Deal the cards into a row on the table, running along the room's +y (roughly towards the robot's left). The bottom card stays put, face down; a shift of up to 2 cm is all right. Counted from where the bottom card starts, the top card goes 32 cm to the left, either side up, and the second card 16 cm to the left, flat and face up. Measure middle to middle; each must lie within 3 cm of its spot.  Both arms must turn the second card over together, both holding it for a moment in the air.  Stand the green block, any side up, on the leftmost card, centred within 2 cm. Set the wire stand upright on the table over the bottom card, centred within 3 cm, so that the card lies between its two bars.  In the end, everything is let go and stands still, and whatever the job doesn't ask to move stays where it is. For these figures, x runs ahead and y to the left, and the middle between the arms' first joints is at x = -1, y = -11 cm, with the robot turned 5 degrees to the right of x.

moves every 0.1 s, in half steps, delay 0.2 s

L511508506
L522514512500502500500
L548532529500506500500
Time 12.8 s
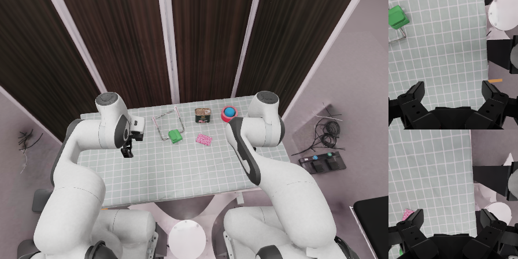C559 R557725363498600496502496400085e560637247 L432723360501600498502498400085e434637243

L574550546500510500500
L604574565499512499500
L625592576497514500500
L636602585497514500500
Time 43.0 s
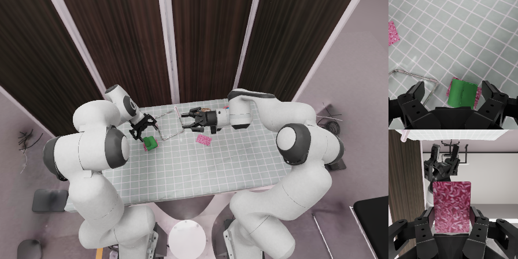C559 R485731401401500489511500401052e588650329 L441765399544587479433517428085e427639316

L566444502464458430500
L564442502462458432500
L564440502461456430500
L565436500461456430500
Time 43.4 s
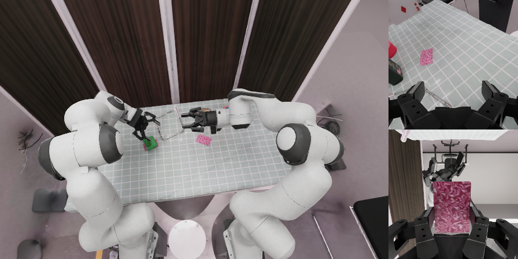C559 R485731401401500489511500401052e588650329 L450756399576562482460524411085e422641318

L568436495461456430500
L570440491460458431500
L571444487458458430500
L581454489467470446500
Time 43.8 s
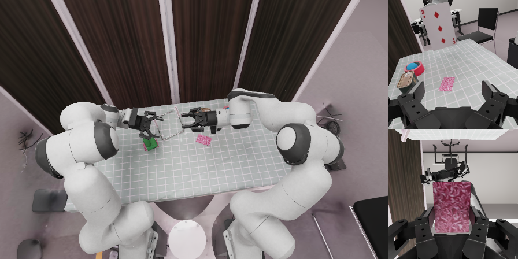C559 R485731401401500489511500401052e588650329 L460747401596528497492517402085e418643321

L591464490476482462500
L590474492484492479500
L582478493491500490500
L564486493493502495500
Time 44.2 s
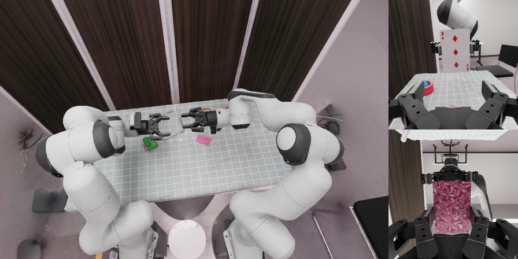C559 R485731401401500489511500401052e588650329 L472742402599503512512504401085e417644322

L546494494493502501500
L534496493494502503500
L530498492494502503500
L529498490494502503500
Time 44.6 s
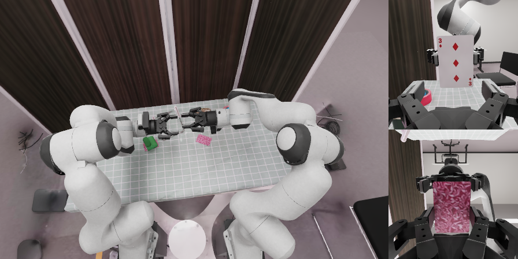C559 R485731401401500489511500401052e588650329 L481740402599499512512502401085e419644323

L530498492494502503500
L525500488494502503500
L519500488494502503500
L513500488494502503500
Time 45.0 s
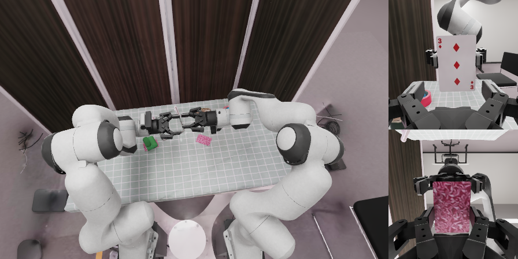C559 R485731401401500489511500401052e588650329 L484740403599498513513502401085e420644323

L509500489494502503500
L509500489494502503500
L509498489
L508498490
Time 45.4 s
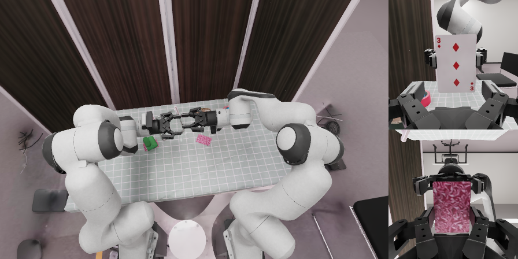C559 R485731401401500489511500401052e588650329 L485740402599498512512501401085e421644323

L506498492
L506496492
L506496492
L506496492
L506496492
L506496492
L505496493
L502498493
L499498496
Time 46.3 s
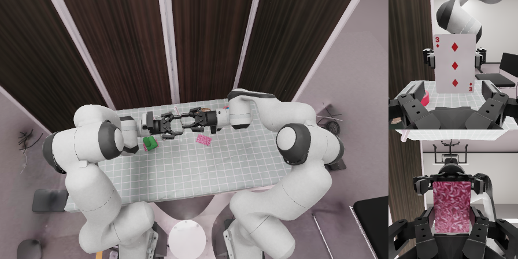C559 R485731401401500489511500401052e588650329 L486740402599499512512500401085e421644323

L497500497
hold
hold
hold
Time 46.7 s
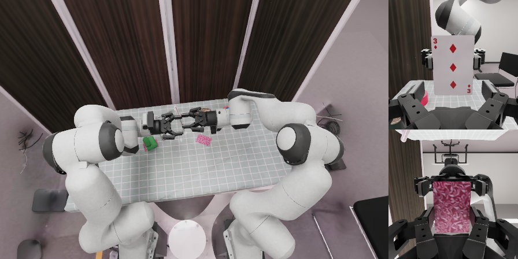C559 R485731401401500489511500401052e588650329 L486740401599500512512500401085e422643322

hold
L497496500
L497492500
L500490500
L500488500
L500490500
L499494499
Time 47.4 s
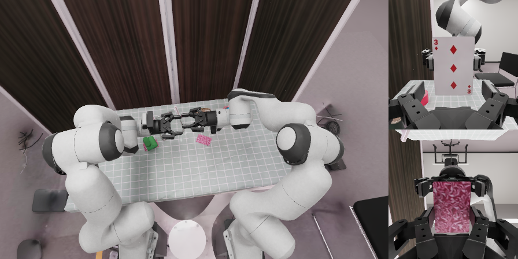C559 R485731401401500489511500401052e588650329 L486739402599500512512499401085e422643322

L500496497
hold
hold
hold
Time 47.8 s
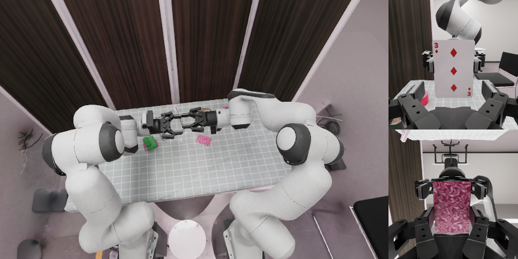C559 R485731401401500489511500401052e588650329 L486738401599500512512499401085e422643321

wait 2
L500498500500500500464
L500498500500500500464
L500498500500500500467
L500498500500500500476
L500498500500500500485
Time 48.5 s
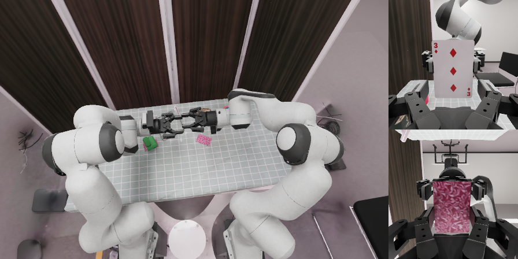C559 R485731401401500489511500401052e588650329 L486738401599500512512499401069e422642321

L500500500500500500494
hold
hold
hold
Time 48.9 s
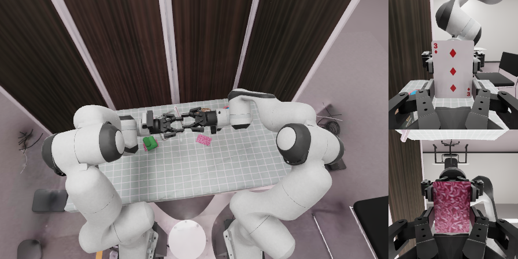C559 R485731401401500489511500401052e588650329 L486738401599500512512500401052e423642321

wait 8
R500500500500498500533
R500500500500498500533
R500500500500500500529
R500500500500500500520
R500500500500500500510
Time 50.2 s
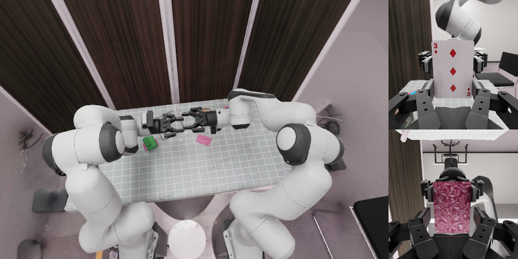C559 R485731401401500489511500401070e588650329 L486738401599500512512500401052e423642321

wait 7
R515500502 L483500499
R532500506 L469500498
R550506520495504491477 L442504499498502510490
R565512533491510481477 L424506496498502521490
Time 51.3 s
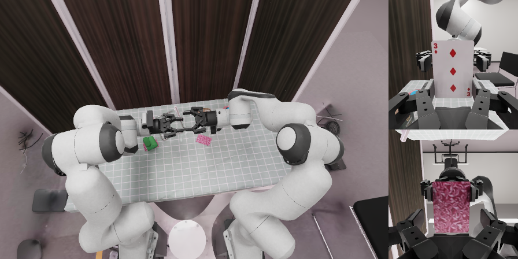C559 R485731401401500489511500401085e588650329 L485738402599501512512499401052e422642321

R544518549479520459482 L407510498495504545490
R515524559472530439492 L399514505494504568490
R485528567466538423500 L396514510492506583490
R461524567465542416500 L399512513491506589490
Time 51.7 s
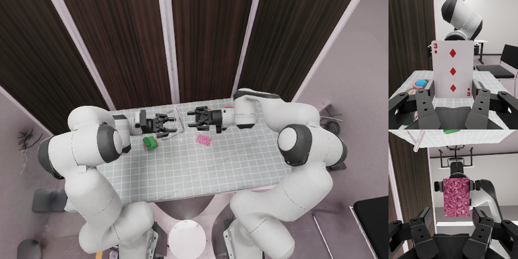C559 R492734406400507496503493400062e587649327 L474741402598512514514499401052e422641318

R453524567463544415500 L402514513491504592490
R453518570465546416500 L402518513491504592490
R462518572466544420500 L402524513490504590490
R481508560476534444500 L430518509493502563490
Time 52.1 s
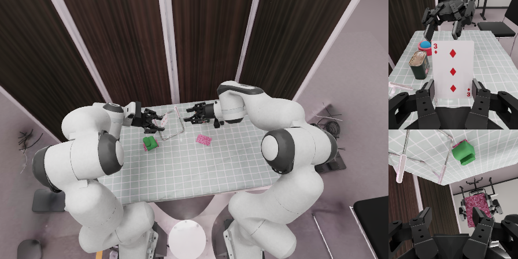C559 R487740416411544510478477405062e573641322 L458744405584554511513499401052e426635307

R488510562480534451500 L429518513493502563490
R500510557485528462500 L449516509496502544490
R496514561482530459500 L433520512494502556490
R489508556486526467500 L450514510497504541490
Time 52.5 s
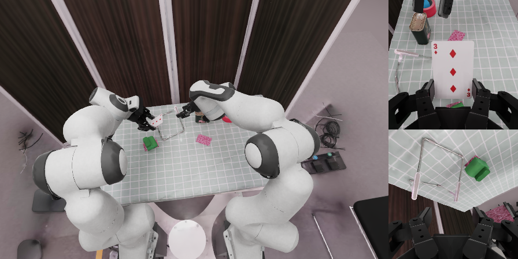C559 R481743422432572514456475414062e561639321 L446746406560580507513499401052e430633302

R477510564484530461500 L434514514494504554490
R477510558487526468500 L451508512497502541490
R470514568482530459500 L441510515495502548490
R476512557485524468500 L460506512497502535490
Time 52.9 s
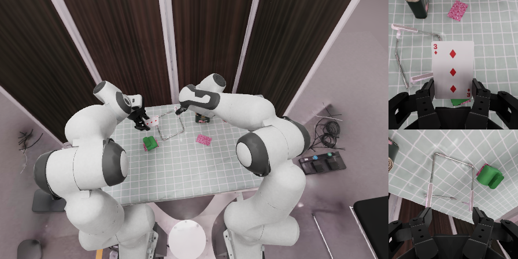C559 R480745428450585514441478422062e555641324 L438749407540592504513499401052e431633302

R472514571480532456500 L447510516496502544490
R471522575474538448500 L445512517498502545490
R467528583472542436500 L441514518496502547490
R465540583479536447500 L455512519498502537490
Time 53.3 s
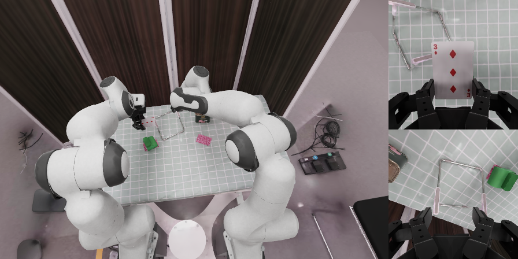C559 R477748432470595510428484433062e548646330 L431750408521598502513499401052e431633302

R466550582487530458500 L466512520499504528490
R480550570494520476500 L478512520499504517490
R491542559499514484500 L484510518499504511490
R502520547503508492500 L488510516500502508490
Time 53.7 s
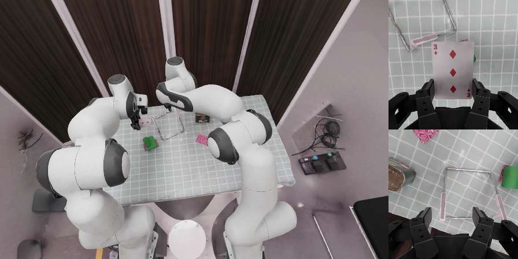C559 R473755438495600499416496445062e537658339 L426750408504600500513500401052e432633302

R504498537505506493500 L489508515500502506490
R501482528505506493500 L492508515500502506490
R499476523506504495500 L492508515500504506490
R498478521506504495500 L492508515500504506490
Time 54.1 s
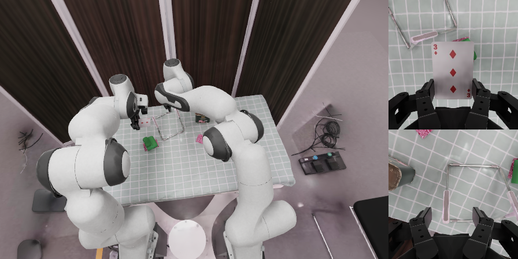C559 R472761442498600498415497448062e533665344 L425751408502600500513500401052e432633303

R499482520504504496500 L492508515500504506490
R500484518503504494500 L492508515500504506490
R500484518503504494500 L492508515500504506490
R500484518504504496500 L494508514
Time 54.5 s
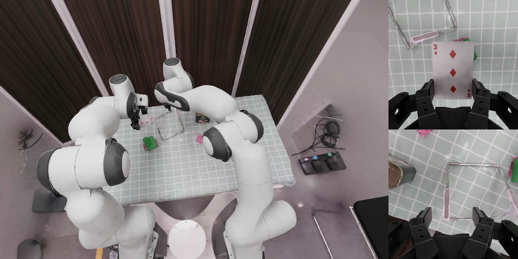C559 R472761442498600498415497448062e533665344 L425751409502600500513500401052e432633303

R499486520506504495500 L495506510
R499486520506504495500 L497504506
R499486520506504495500
R499486520506504495500
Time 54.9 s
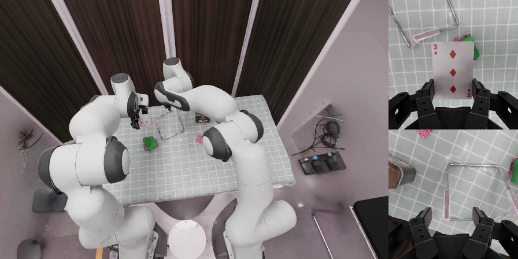C559 R472760442498600497414497448062e533665344 L424752410500600499512499401052e431634305

R499486520506504495500
R498488515504502496500
R498492510
R500496506
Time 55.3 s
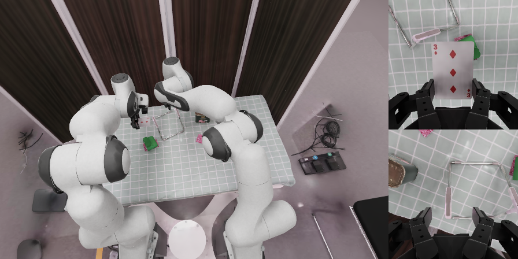C559 R472759444499600499414499449062e533665344 L424752411500600499512499401052e431634305

R503500503
R503500503
hold
hold
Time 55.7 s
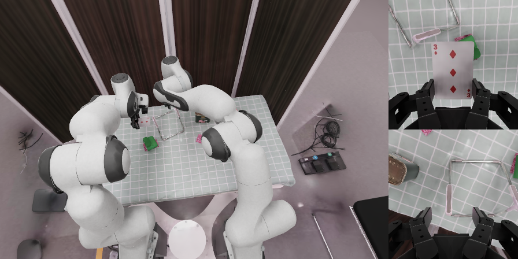C559 R472759444500600500414500449062e532666345 L424752411500600500512500401052e431634305

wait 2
R503512503500500500494
R505526506500500500494
R507536507500500500494
R505542509
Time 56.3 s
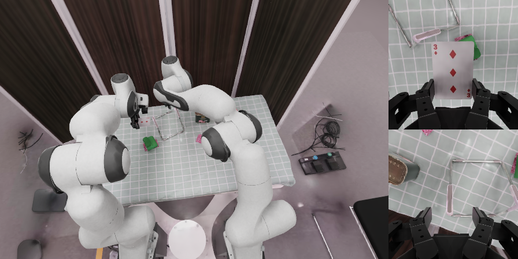C559 R472759445500600500414500449059e532666345 L424752411500600500512500401052e431634305

R501544510
R498542513
R495542512
R495540512
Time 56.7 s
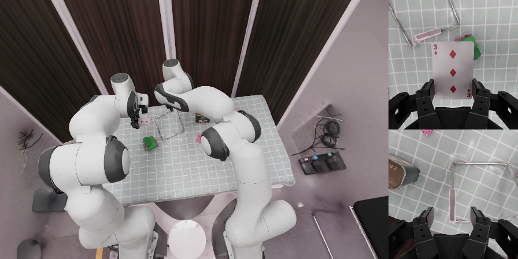C559 R474765445502600498414500450056e532669346 L424751411500600500512500401052e431634305

R495536512
R495534510
R495522510
R495512510
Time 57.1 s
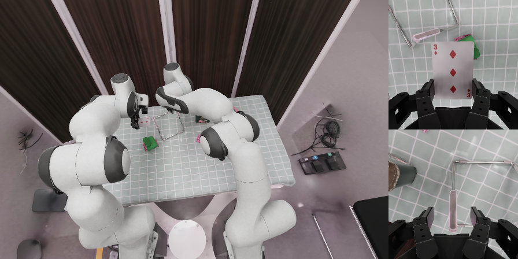C559 R474771445502600498414500450056e531671348 L424752410500600500512500401052e431634305

R495504510
R495500510
R495500510
R495500510
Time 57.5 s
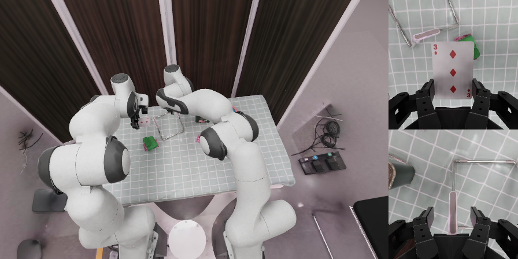C559 R474773445502600498414500450056e531672348 L424752410500600500512500401052e431634305

R497502506
hold
hold
hold
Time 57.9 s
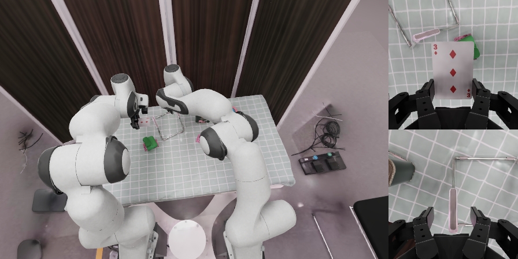C559 R473773446501600499414500450056e531672348 L424752410500600500512500401052e431634305

R500502500501498501460
R501502499500498500460
R501502499500498500460
R501500499500498500460
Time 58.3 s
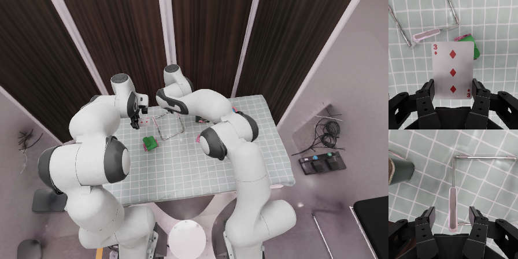C559 R473773446500600500414500450046e531672348 L424752410500600500512500401052e431634305

R501500499500498500469
R501500499500498500479
R501500499500498500487
R501500499500500500487
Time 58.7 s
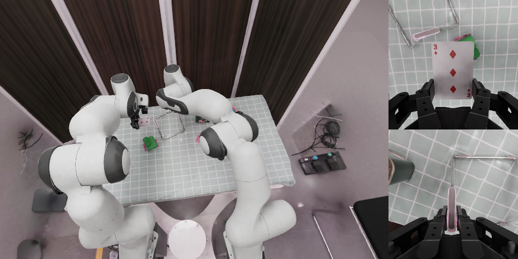C559 R473773446500600500414500450013e531672348 L424752410500600500512500401052e431634305

R501500499500500500487
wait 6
R503486497
R501470499
R511444485500506500490
R517418471500512500490
R539424421499518501490
R563440373496524501490
R586460336496528501490
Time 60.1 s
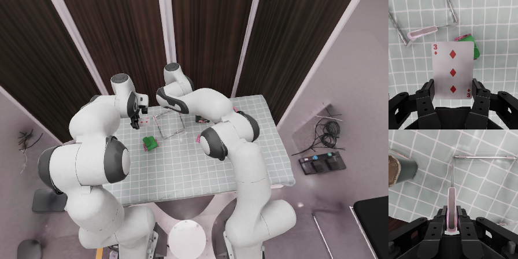C559 R474769447501600502413501451013e532669346 L424752410500600500512500401052e431634305

R607474317496530501490
R633478328497532503490
R654478342497534503490
R673478381498534504490
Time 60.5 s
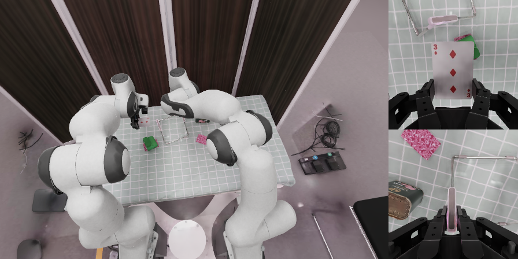C559 R484765431502600501408502461013e537654335 L424752410500600500512500401052e431634305

R681478414498534504490
R677478445500532506490
R666482466500528506490
R632500475500522506490
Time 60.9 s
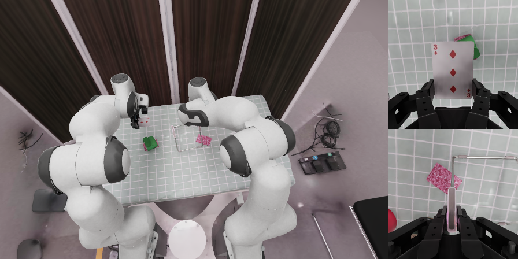C559 R509764417503600500403502475013e546641323 L424752410500600500512500401052e431634305

R599518481500516506490
R550534481500510506490
R515544481500506506490
R494538484500502506490
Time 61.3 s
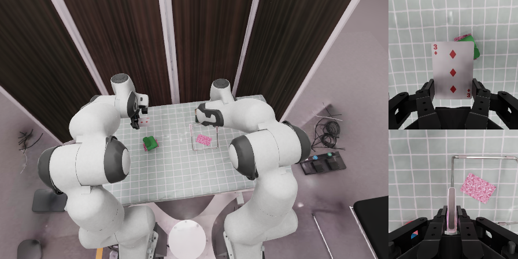C559 R531765416503600500401503487013e552638319 L424752410500600500512500401052e431634305

R488530489500502506490
R486522494
R488516495
R488510495
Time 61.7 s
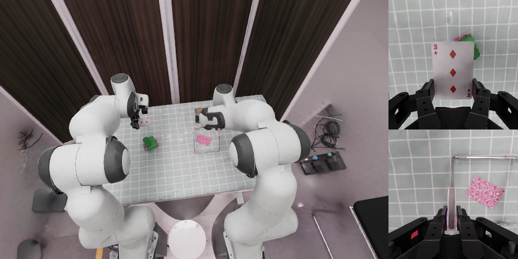C559 R534771414502600500401502488013e552639320 L424752410500600500512500401052e431634305

R488504495
R488502495
R488502495
R488502495
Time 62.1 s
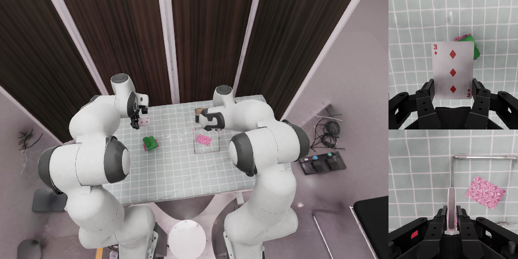C559 R533772414502600501401502488013e552640321 L424751410500600500512500401052e431634305

R488502495
R488502495
R490502495
R493500495
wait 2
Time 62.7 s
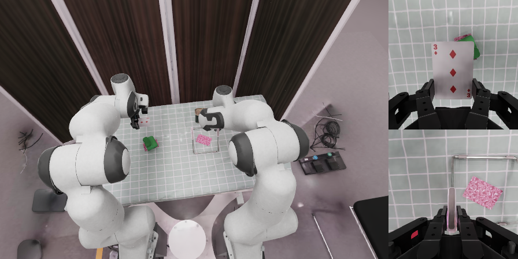C559 R532772414501600500401501489013e552640321 L424751410500600500512500401052e431634305

hold
hold
R501500499499498501540 L514506501
R503500500499498501540 L528512499
R503484500499500501540 L560528495
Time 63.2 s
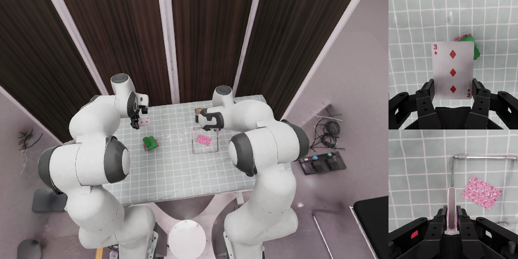C559 R532772414500600500401500489014e552640321 L424751410500600500512500401052e431634305

R504470499500500500537 L591542490
R504438499500500500528 L625558486
R506408497499498499519 L647568483
R528378483496498498532 L655576481
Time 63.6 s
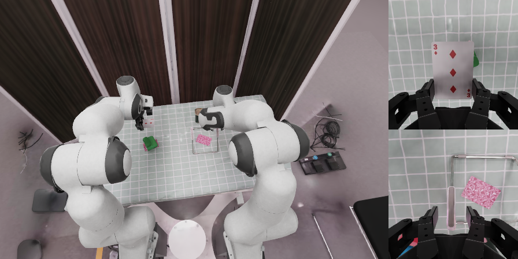C559 R532771414500600501401500489048e552639320 L431755409500600500512500401052e433634306

R550358471496500498523 L657580482
R574368460496500498522 L640598484
R592384452496500498513 L624612488
R588412448 L581628494
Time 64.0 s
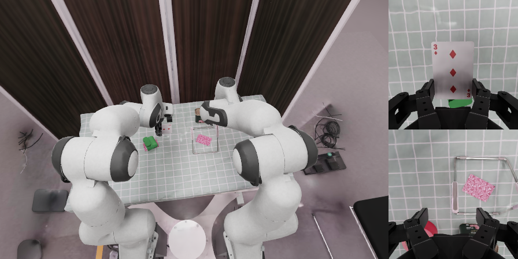C559 R534756414500600501401500488077e554635312 L455765406500600500512500401052e436636311

R578436446 L545634499
R556458452 L517622507
R539470459 L501604510
R521482467 L498574515
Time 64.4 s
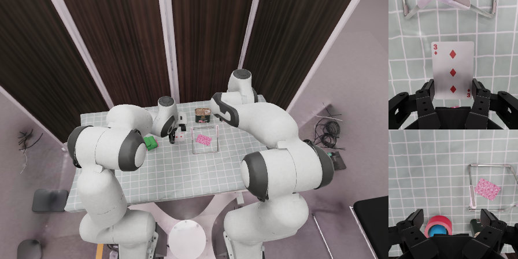C559 R547743411500600502401500488085e557631301 L469782404500600500511500401052e439642321

R513490472 L500550518
R508494476 L505530517
R508496479 L503522516
R508496479 L504514513
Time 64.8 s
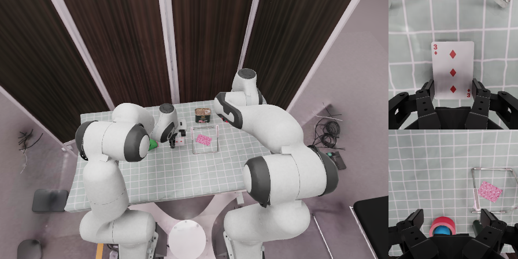C559 R549740409500600502401500488085e558631297 L468793403501600499512499401052e440647329

R508494482 L504510513
R508494482 L502508511
R508494482 L502506511
R508494482 L502506511
